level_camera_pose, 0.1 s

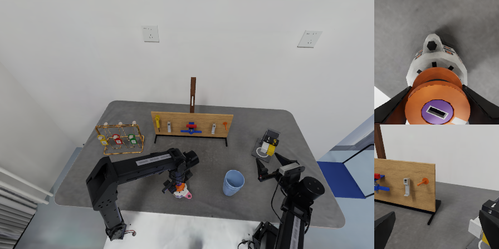R 349 609 354, -28 10 95, 96 0 28, 90. L -32 763 297, 0 100 -1, 71 1 70, 53. Camera 845, 1 75 67, 100 -1 0
R587652339472510595596500528090 L492691324500600499571501570053

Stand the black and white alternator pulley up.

L492692324501600499572500570045
